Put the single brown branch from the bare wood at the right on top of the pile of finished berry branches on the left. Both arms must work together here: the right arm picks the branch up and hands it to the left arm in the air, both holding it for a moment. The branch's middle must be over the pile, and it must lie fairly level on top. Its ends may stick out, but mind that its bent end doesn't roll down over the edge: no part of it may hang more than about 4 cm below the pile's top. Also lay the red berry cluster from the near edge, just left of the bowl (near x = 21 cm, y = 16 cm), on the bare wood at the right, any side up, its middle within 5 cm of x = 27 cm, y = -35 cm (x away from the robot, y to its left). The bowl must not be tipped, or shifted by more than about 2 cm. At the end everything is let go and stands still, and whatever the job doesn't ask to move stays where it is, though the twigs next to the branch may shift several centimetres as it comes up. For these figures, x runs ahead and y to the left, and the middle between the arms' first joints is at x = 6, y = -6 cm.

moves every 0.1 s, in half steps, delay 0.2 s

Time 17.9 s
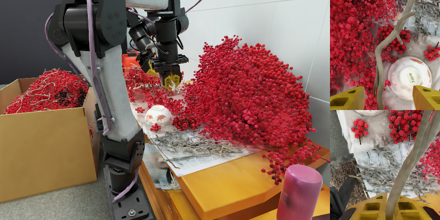C522 R507549409509598516597487520002 L499547454551577463426518435046

L505502508504496500500
L505502508504496500500
L503500508
L504500506
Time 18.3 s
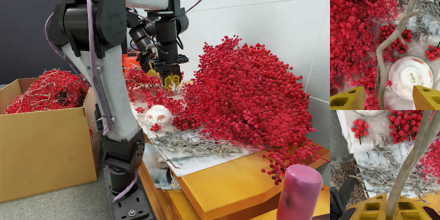C522 R507549409509598516597487520002 L500547454552578464426519435046

hold
hold
L502500500500500500460
L500498500500500500460
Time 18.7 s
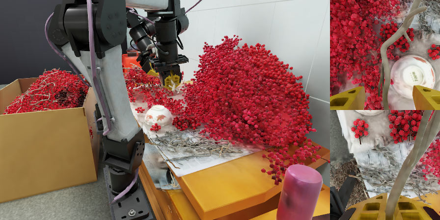C522 R507550409509598516597487520002 L500547455552578465427519434046

L500498500500500500475
hold
hold
hold
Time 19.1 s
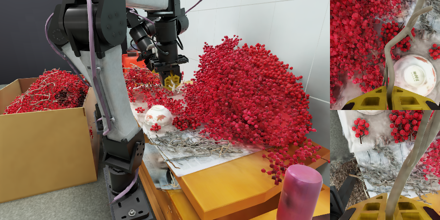C522 R507550409509598516597488521002 L500547455552578466427520434003

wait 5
R502500502500500500540
R502500502500500500540
R502500500498500500540
R500500500500500500526 L502496500
R502500500500500500519 L504496500
R502500500500500500506 L504498500
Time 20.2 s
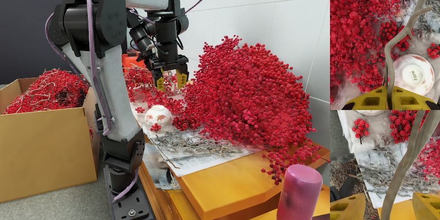C522 R507550409509598516597488521059 L499547455551579465427519434003

hold
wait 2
R498482500506498504500
R494462498513498507500
R490434495525496514500 L500500506
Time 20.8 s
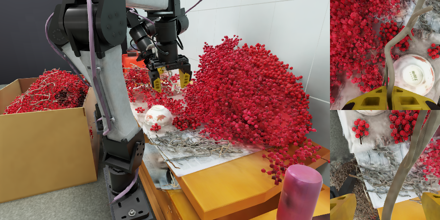C522 R507550409509598516597488521065 L500547455551579466427519434003

R485410491535494517500 L495504514
R483424491529492514500 L495504514
R468442501525488514500 L488508527
R459460511521486514500 L481512537
